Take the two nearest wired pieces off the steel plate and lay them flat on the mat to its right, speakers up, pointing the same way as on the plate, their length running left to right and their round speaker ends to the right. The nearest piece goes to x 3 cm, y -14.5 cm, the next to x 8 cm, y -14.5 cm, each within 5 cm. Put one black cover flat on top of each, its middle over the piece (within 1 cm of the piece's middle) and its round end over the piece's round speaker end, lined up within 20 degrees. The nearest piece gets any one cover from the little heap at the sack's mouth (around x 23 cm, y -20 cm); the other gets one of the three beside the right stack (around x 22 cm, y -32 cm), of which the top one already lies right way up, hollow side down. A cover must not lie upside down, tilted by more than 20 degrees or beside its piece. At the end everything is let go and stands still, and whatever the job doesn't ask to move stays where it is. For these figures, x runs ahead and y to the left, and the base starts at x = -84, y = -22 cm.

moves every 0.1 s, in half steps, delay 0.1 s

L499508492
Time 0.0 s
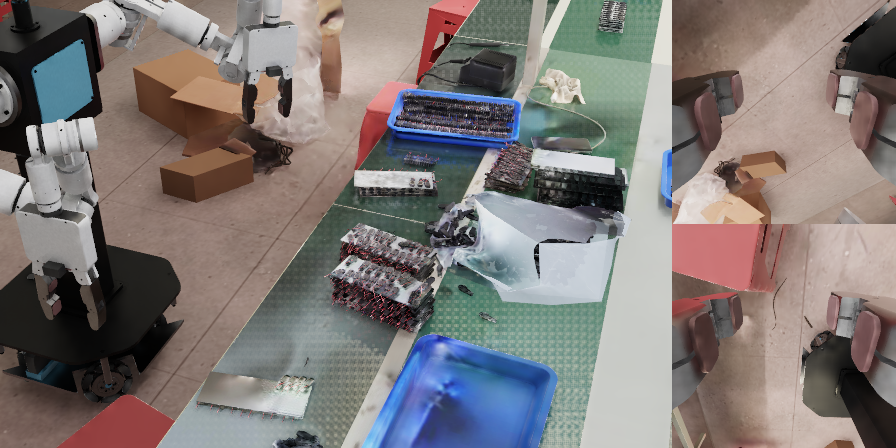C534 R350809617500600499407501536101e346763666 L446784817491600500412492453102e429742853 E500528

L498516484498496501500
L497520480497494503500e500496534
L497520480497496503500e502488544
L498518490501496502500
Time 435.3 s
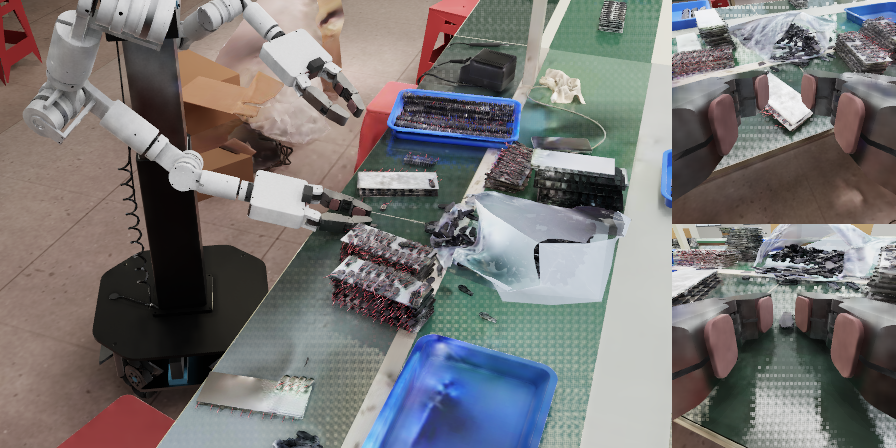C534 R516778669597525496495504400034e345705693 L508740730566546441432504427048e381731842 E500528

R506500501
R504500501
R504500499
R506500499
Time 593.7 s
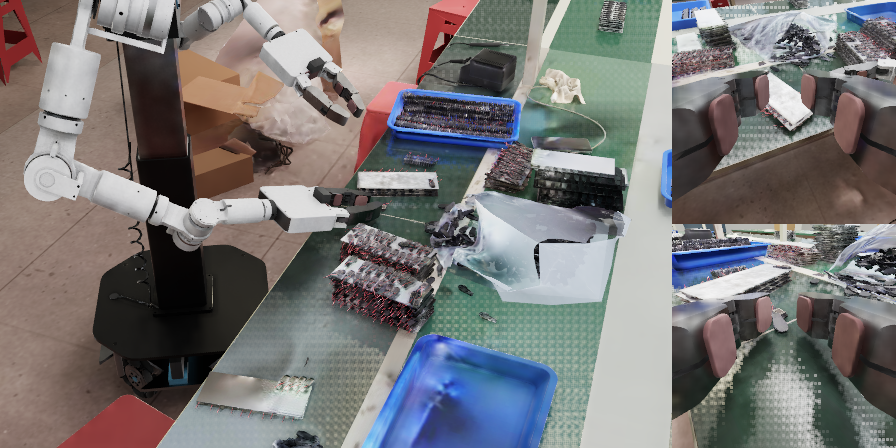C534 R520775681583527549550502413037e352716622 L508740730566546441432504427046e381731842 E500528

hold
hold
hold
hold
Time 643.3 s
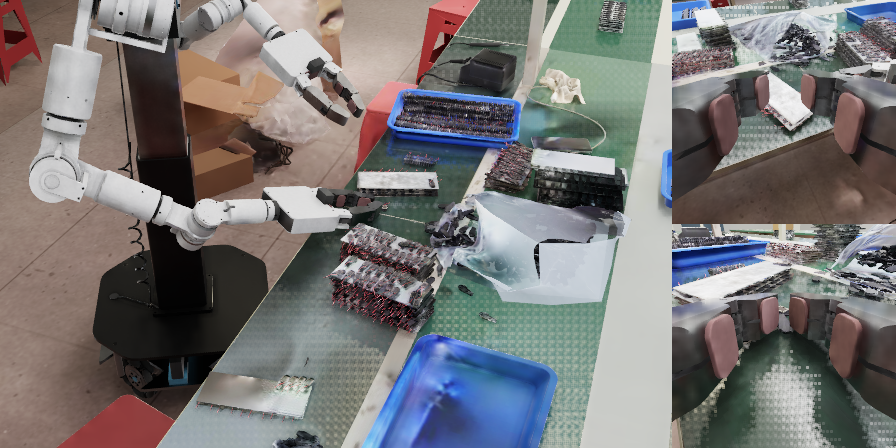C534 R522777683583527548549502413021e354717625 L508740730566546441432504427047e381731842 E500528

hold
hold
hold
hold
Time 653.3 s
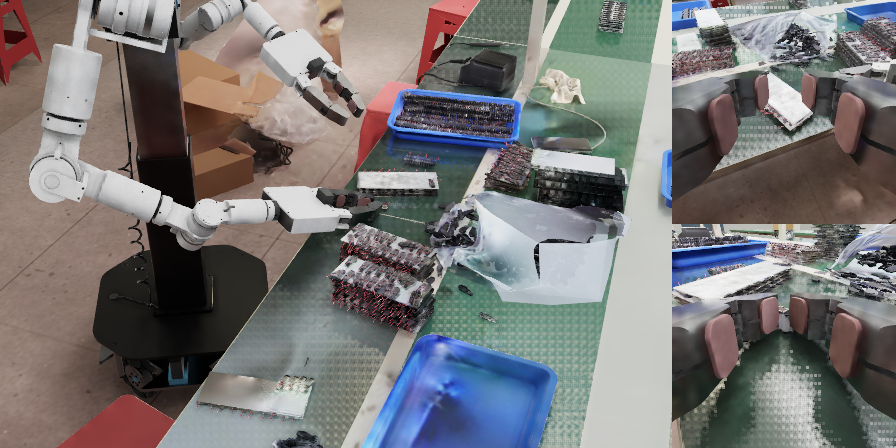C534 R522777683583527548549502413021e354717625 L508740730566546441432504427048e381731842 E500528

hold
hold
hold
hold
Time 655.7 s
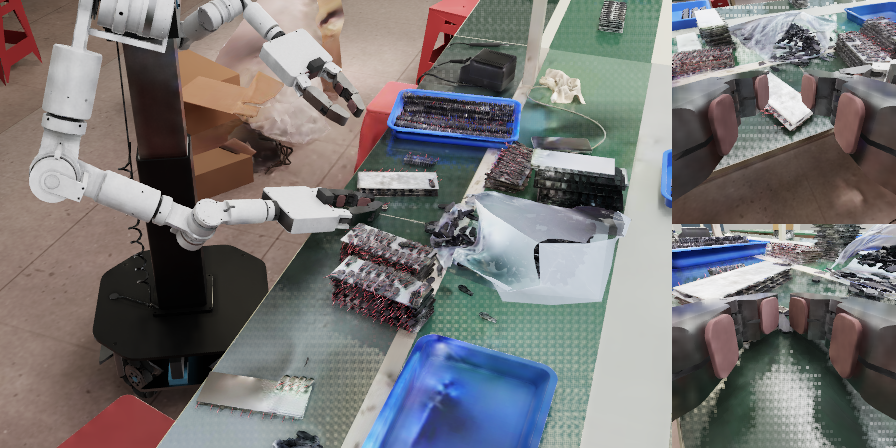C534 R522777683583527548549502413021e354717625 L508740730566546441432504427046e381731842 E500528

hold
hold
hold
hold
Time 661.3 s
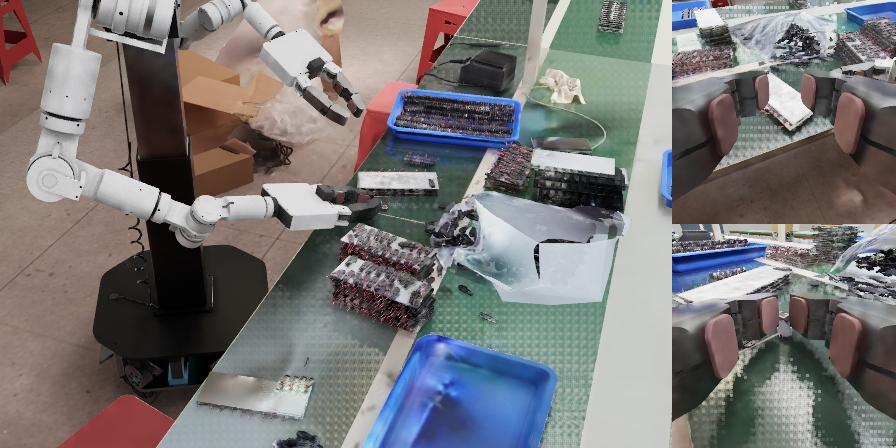C534 R521775683584527548549503413021e353717624 L508740730566546441432504426047e381731842 E500528

hold
hold
hold
hold
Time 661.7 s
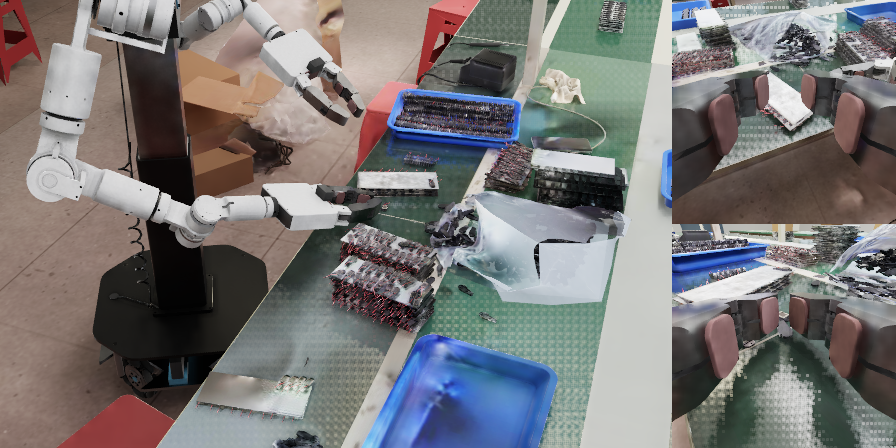C534 R521775683584527548549503413021e353717624 L508740730566546441432504426047e381731842 E500528

hold
hold
hold
hold
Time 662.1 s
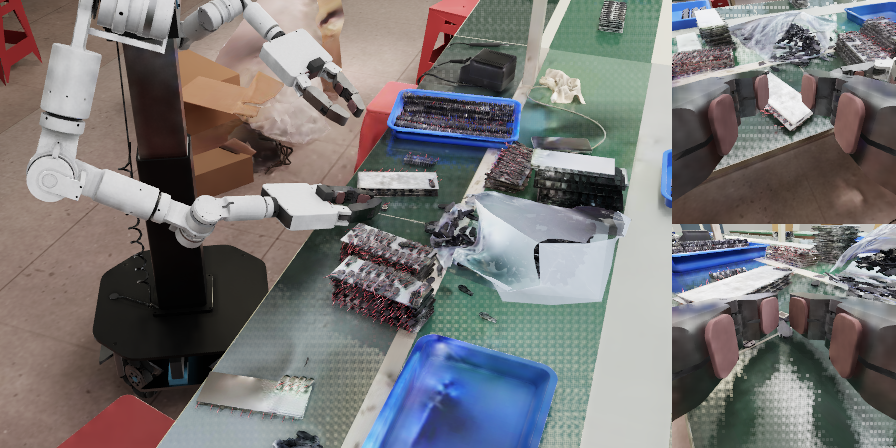C534 R521775683584527548549503413021e353717624 L508740730566546441432504426048e381731842 E500528

hold
hold
hold
hold
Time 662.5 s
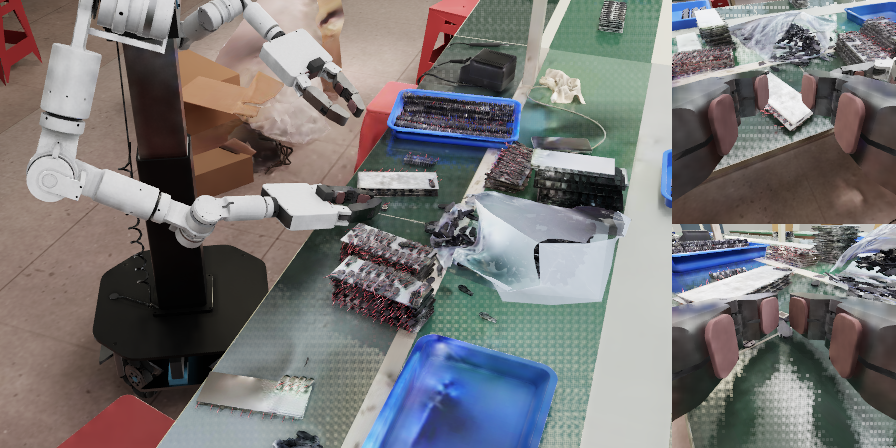C534 R521775683584527548549503413021e353717624 L508740730566546441432504426048e381731842 E500528

hold
hold
hold
hold
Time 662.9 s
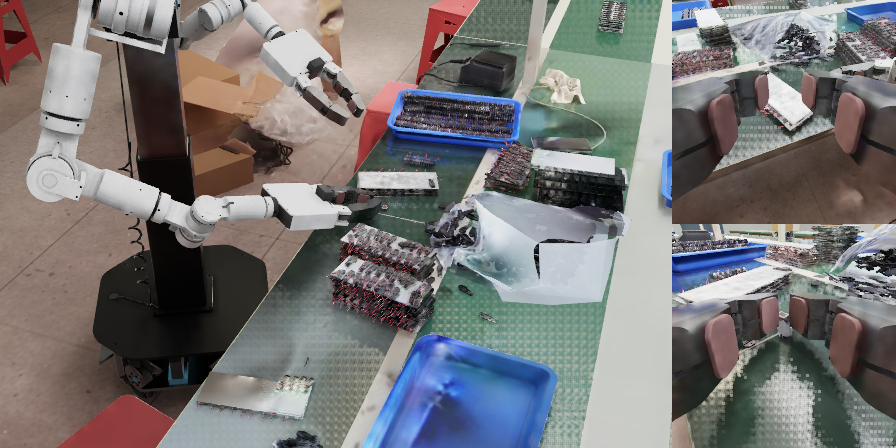C534 R521775683584527548549503413021e353717624 L508740730566546441432504426048e381731842 E500528

hold
hold
hold
hold
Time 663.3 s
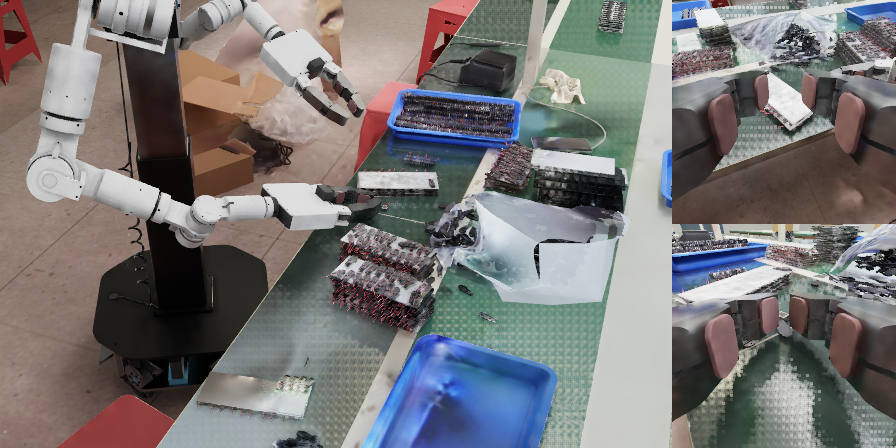C534 R521775683584527548549503413021e353717624 L508740730566546441432504426047e381731842 E500528

hold
hold
hold
hold
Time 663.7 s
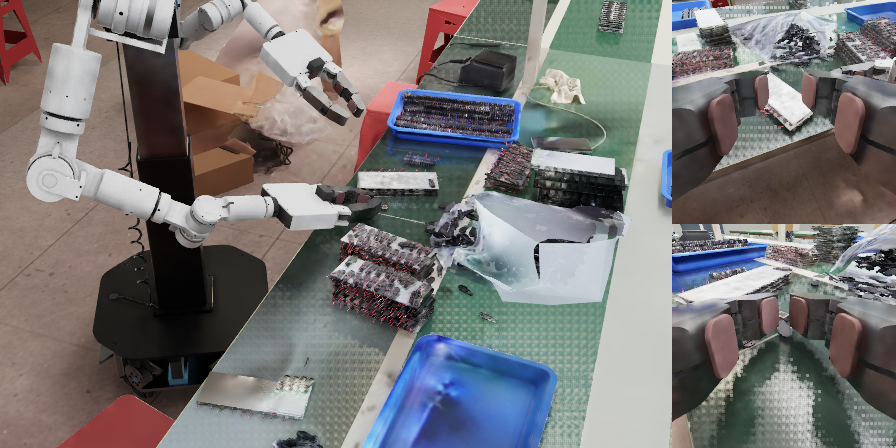C534 R521775683584527548549503413021e353717624 L508740730566546441432504426047e381731842 E500528

hold
hold
hold
hold
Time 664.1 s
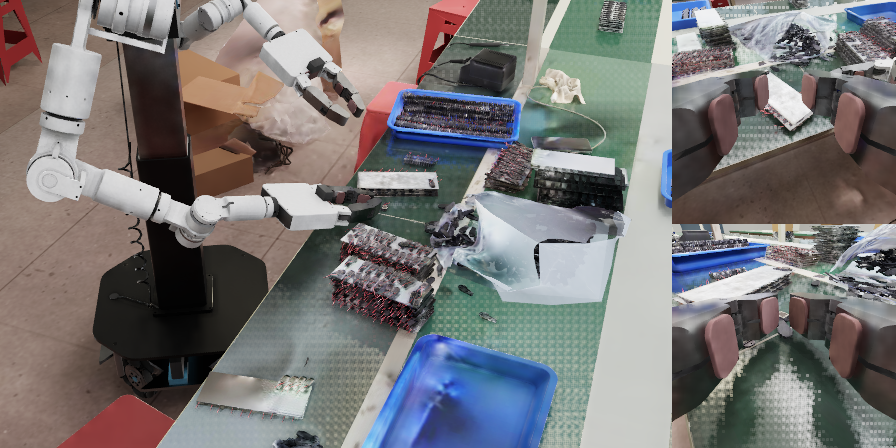C534 R521775683584527548549503413021e353717624 L508740730566546441432504426047e381731842 E500528

hold
hold
hold
hold
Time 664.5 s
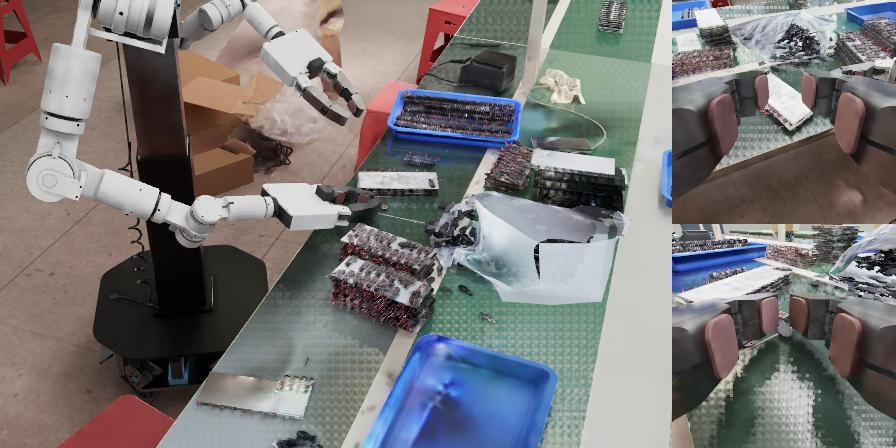C534 R521775683584527548549503413021e353717624 L508740730566546441432504426047e381731842 E500528

hold
hold
hold
hold
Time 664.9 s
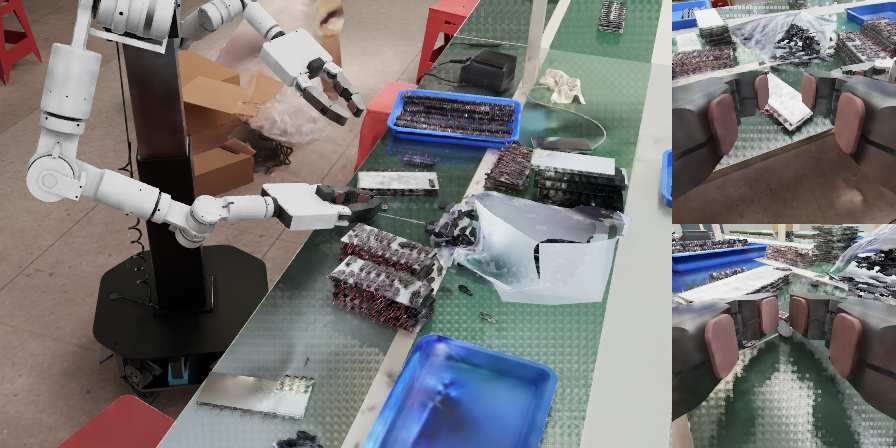C534 R521775683584527548549503413021e353717624 L508740730566546441432504426048e381731842 E500528

hold
hold
hold
hold
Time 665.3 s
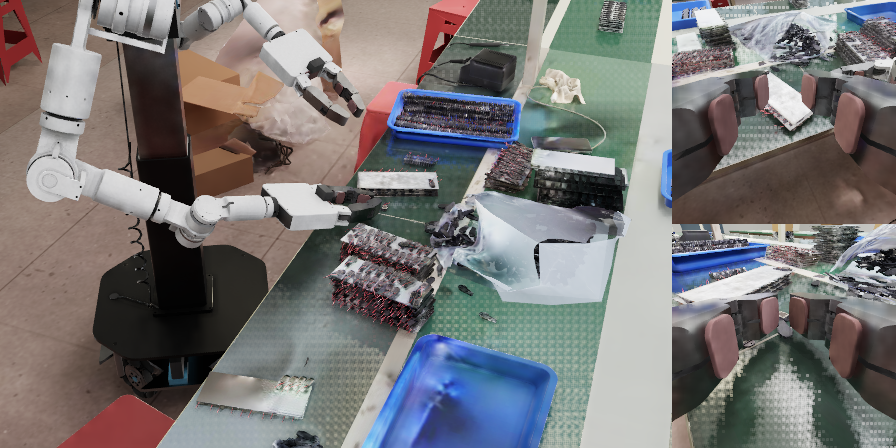C534 R521775683584527548549503413021e353717624 L508740730566546441432504426048e381731842 E500528

hold
hold
hold
hold
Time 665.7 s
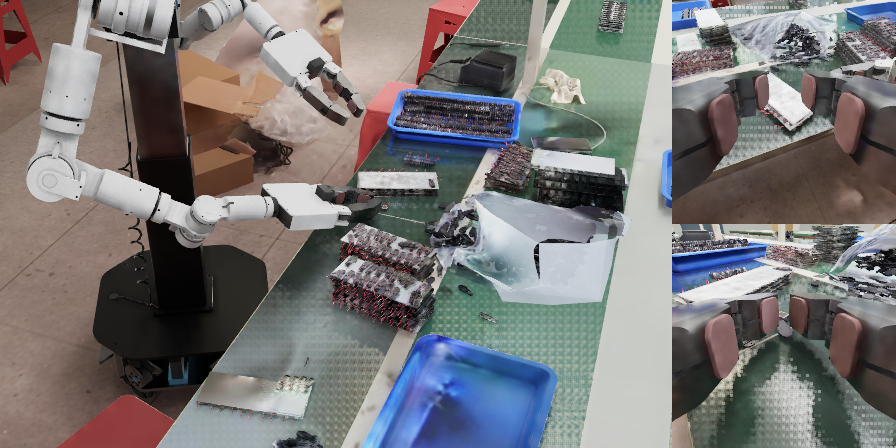C534 R521775683584527548549503413021e353717624 L508740730566546441432504426046e381731842 E500528

hold
hold
hold
hold
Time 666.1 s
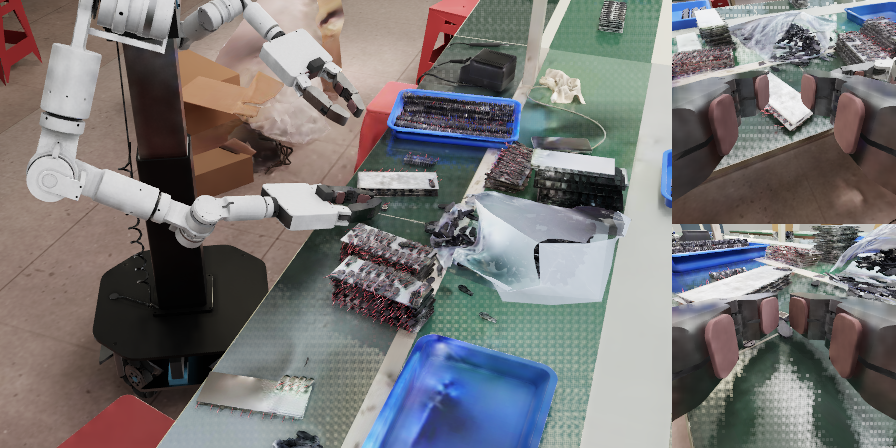C534 R521775683584527548549503413021e353717624 L508740730566546441432504426047e381731842 E500528

hold
hold
hold
hold
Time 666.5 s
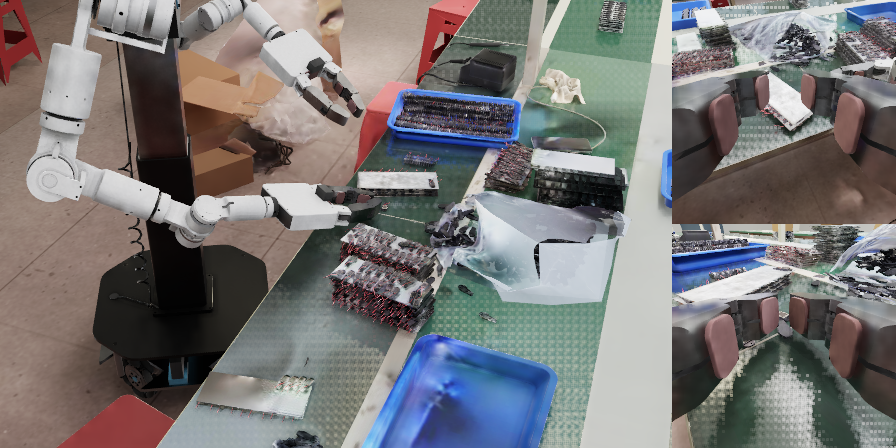C534 R521775683584527548549503413021e353717624 L508740730566546441432504426046e381731842 E500528

hold
hold
hold
hold
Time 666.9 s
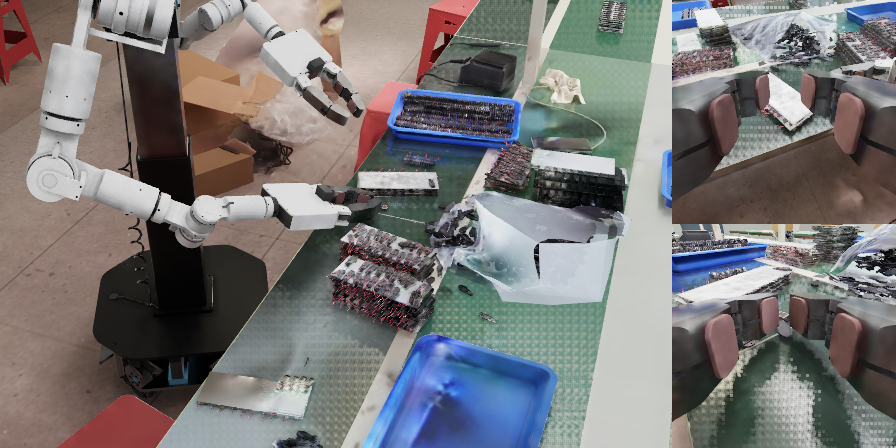C534 R521775683584527548549503413021e353717624 L508740730566546441432504426045e381731842 E500528

hold
hold
hold
hold
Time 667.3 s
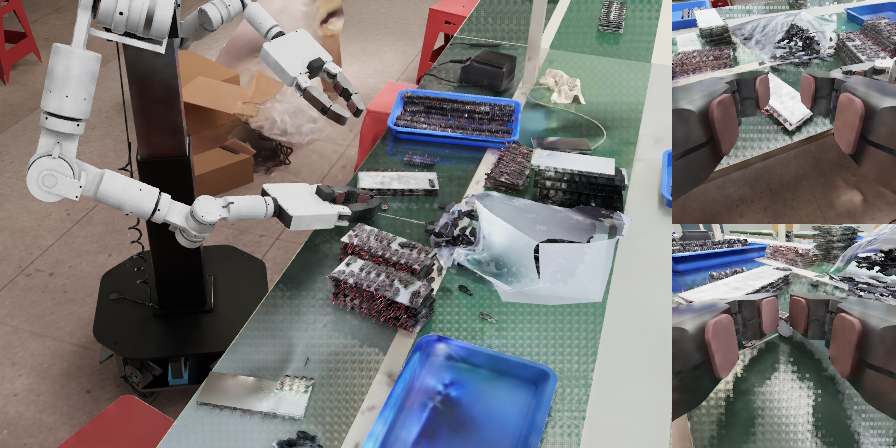C534 R521775683584527548549503413021e353717624 L508740730566546441432504426045e381731842 E500528

hold
hold
hold
hold
